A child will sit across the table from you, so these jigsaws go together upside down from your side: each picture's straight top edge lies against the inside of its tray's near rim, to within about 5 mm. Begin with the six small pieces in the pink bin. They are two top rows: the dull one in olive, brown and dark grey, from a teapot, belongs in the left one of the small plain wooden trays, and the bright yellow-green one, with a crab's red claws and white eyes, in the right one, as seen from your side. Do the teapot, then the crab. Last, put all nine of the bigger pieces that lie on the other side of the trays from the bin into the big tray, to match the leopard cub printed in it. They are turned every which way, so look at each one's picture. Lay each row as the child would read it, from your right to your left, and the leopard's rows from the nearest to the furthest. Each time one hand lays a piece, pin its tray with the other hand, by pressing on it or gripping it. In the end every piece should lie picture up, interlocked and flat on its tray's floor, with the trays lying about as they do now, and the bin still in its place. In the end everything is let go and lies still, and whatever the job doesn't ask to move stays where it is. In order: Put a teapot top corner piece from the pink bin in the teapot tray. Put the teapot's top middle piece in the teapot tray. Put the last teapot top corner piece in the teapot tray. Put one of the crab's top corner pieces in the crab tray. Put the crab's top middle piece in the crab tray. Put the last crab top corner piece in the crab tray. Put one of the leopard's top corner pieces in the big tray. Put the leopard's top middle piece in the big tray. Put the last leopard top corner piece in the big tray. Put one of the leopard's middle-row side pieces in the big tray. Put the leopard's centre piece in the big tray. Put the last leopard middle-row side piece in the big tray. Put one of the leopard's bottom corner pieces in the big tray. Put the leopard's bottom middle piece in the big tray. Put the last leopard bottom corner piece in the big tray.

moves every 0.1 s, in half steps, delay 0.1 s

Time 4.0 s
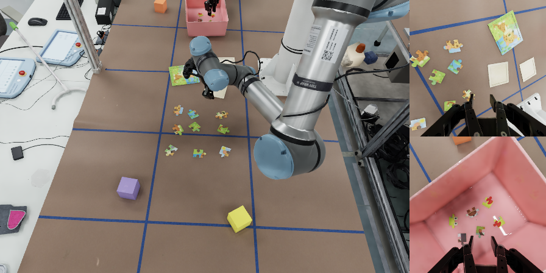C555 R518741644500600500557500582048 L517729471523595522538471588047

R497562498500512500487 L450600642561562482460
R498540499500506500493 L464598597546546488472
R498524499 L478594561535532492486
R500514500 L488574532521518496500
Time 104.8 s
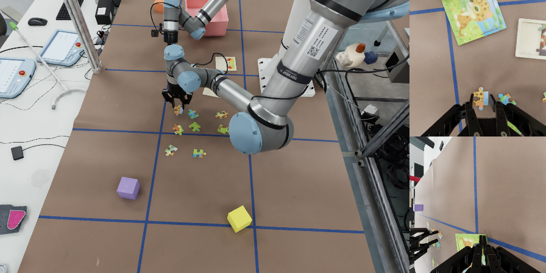C555 R461750536495582443506558581005 L477751466500600500599500485045

R503504502 L498516492
R503504502 L499512495
R503504502 L500508496
R503504502 L499506497
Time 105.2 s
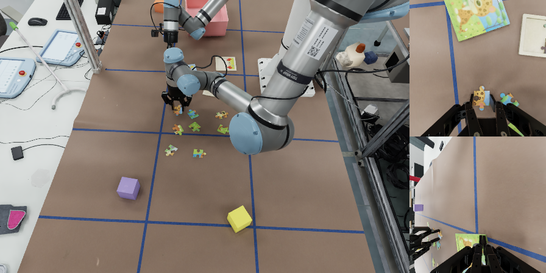C555 R461750536495582443506558581005 L476753465500600500599500486045

R503504502 L501504498
R503504502 L501504498
R503504502
R503504502
R503504502
R503506502
R503504502
R503504502
R503504502
R503504502
R503504502
R503504502 L500500500500500500491
R503504502 L500500500500500500491
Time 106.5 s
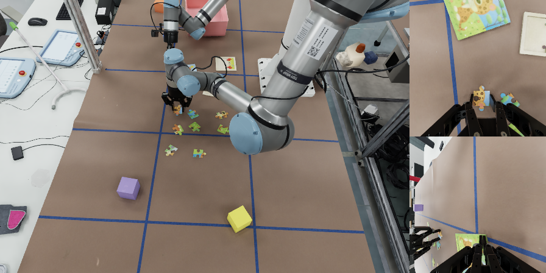C555 R461750536495582443506558581005 L476754465500600500599500486045

R503504502 L500500500500500500491
R503504502
R503504502
R503506502
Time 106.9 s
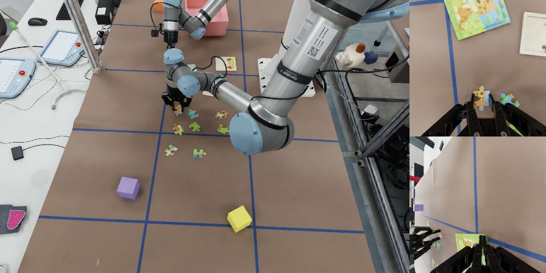C555 R461750536495582443506558581005 L476754465500600500599500486040

R503504502
R503504502
R503504502
R503504502
R503504502
R503504502
R503506502
R503506502
R503504502
R503504502 L501488503
R503504502 L501474503
R503504502 L508456535500494500490
R503504502 L514438564500490500490
R503504502 L523444615500482500490
R503504502 L533452662502476501490
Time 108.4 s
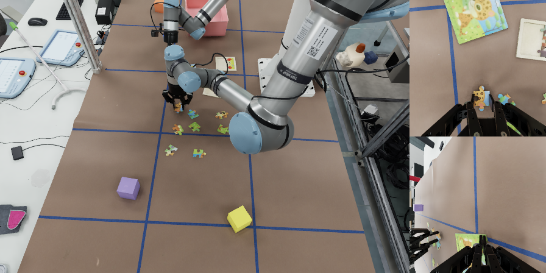C555 R461750536495582443506558581005 L477750468501600500599499488040

R503504502 L543470696500470500490
R503504502 L548480715500466500490
R503504502 L550490724500464500490
R503504502 L552494729500462500490
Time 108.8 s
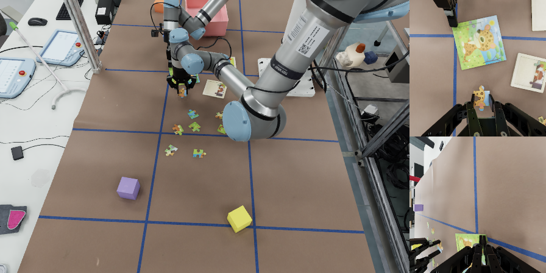C555 R461750536495582443506558581005 L482745489501600500600499500040

R503504502 L550504716500466500490
R503504502 L547510701500468500490
R503504502 L538522661500476500490
R503504502 L529532625500482500490
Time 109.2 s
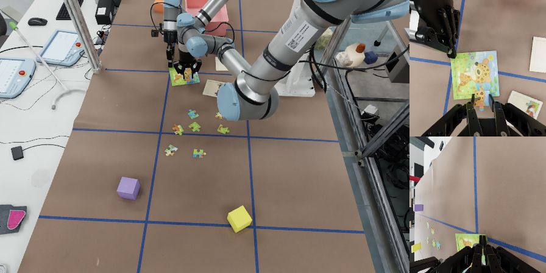C555 R461750536495582443506558581005 L487746515501600500599499514040

R503504502 L519534583502490501490
R503504502 L511534553
R503504502 L506526529
R503504502 L503518518
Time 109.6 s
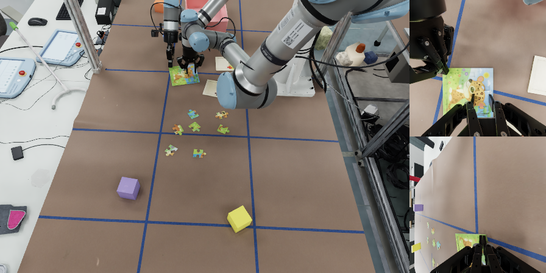C555 R461750536495582443506558581005 L490750526501600500598499520040

R503504502 L501512510
R503504502 L500506507
R503504502 L500504504
R503504502 L500500504
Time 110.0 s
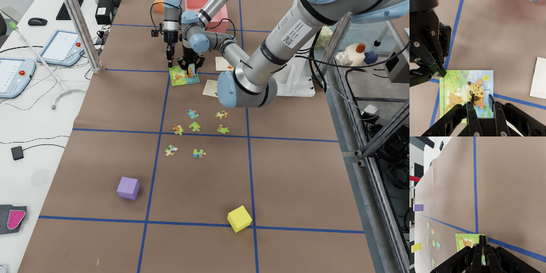C555 R461750536495582443506558581005 L491752527500600500598500520040

R503504502 L500500504
R503504502 L500498504
R503504502 L500498504
R503504502 L500498504
R503504502 L500498504
R503504502
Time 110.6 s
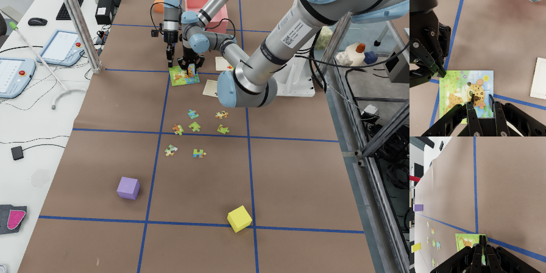C555 R461750536495582443506558581005 L490752527500600500598500520040

R503504502
R503504502
R503504502
R503504502
R503504502
R503504502 L500500500500500500514
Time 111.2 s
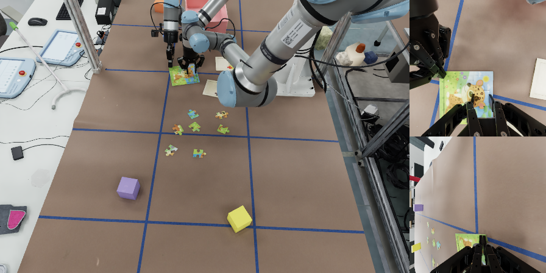C555 R461750536495582443506558581005 L490752528500600500598500520040

R503504502 L500500500500500500507
R503504502 L500500500500500500507
R503504502 L500500500500500500507
R503504502
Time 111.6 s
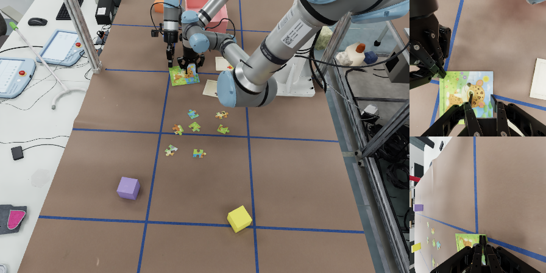C555 R461750536495582443506558581005 L490752528500600500598500520049

R503504502
R503504502
R503504502
R503504502
R503504502
R503504502
R503504502
R503504502
R503504502
R503506502
R503504502 L500488496
R503504502 L500474493
R503504502 L503460455500494500500
R503506502 L503452416500490500500
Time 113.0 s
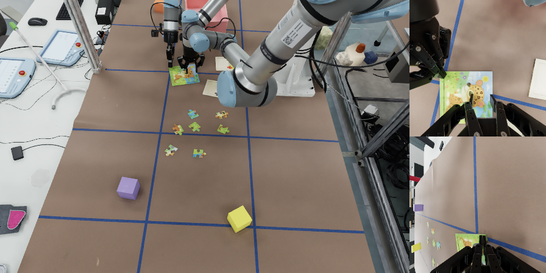C555 R461750536495582443506558581005 L491751528500600500598500520047

R503504502 L504458359500480500500
R503504502 L505468316500474500500
R503504502 L508478283500468500500
R503506502 L509486265500464500500
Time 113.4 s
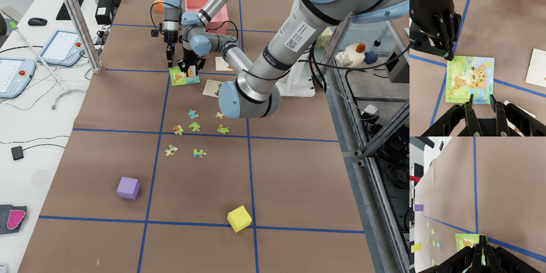C555 R461750536495582443506558581005 L491746514500600501596499527047

R503504502 L510492256498462499500
R503504502 L510494252498462499500
R503504502 L511504266500464500500
R503506502 L509514281499468502500
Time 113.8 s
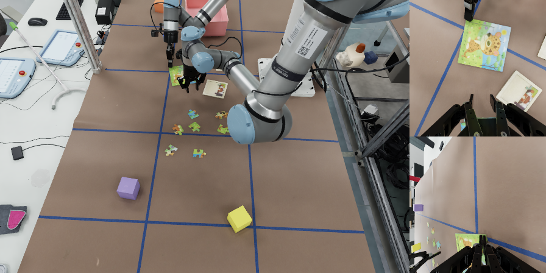C555 R461750536495582443506558581005 L493745486501600500591499541047

R503504502 L508528327499474502500
R503504502 L506540367500482500500
R503504502 L504542414500488500500
R503504502 L502540448500494500500
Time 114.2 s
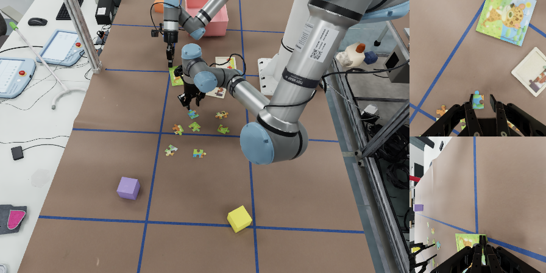C555 R461750536495582443506558581005 L494748464500600500586500551047

R503504502 L500532468
R503504502 L499524481
R503504502 L500516488
R503504502 L501512494
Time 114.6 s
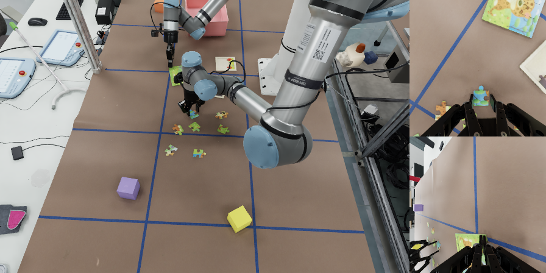C555 R461750536495582443506558581005 L494752459500600500585500552047

R503506502 L500508496
R503504502 L500506496
R503504502 L500504496
R503504502 L501502498
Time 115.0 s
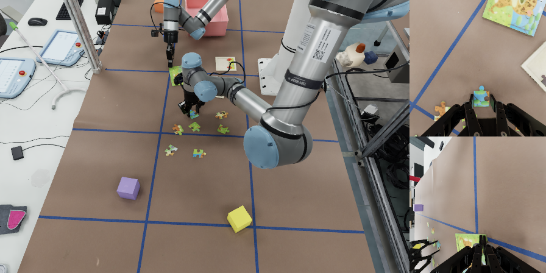C555 R461750536495582443506558581005 L494753459500600500585500552047

R503506502
R503504502
R503504502
R503504502
R503504502
R503504502
R503504502
R503504502
R503504502
R503504502
R503504502 L500498500
R503504502
R503504502
R503504502
R503504502
R503504502
R503504502
R503504502
R503504502
R503504502
R503504502
R503504502
R503504502
R503504502
R503504502
R503504502
R503506502 L500500500500500500488
R503504502 L500500500500500500488
R503504502 L500500500500500500488
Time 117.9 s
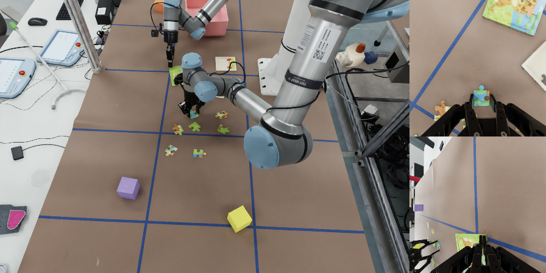C555 R461750536495582443506558581005 L494753459500600500585500553047

R503504502
R502504504
R503506502
R503504502
R503504502
R503504502
R502504504
R503504502
R503504502
R503504502
R503504502
R503506502
R503504502 L501488503
R503504502 L501476503
R502504504 L500456532500480500490
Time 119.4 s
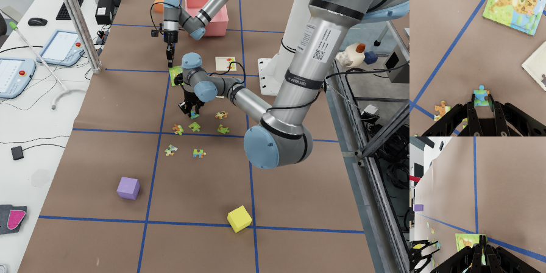C555 R461750536495582443506558581005 L494753459500600500585500553039

R502504504 L499442562500464500490
R503504502 L497448609500432500490
R503504502 L496456650500408500490
R503504502 L495470680500390500490
